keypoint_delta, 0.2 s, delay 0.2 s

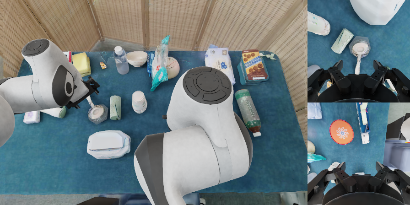R 77 558 119, -1 100 0, 2 0 -100, 85. L -268 703 289, 7 100 -2, -75 4 -66, 85. Camera 830, 1 93 37, 100 -1 0

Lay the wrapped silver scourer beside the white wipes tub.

R502501496503501504502501495 L491511520475497510496504499
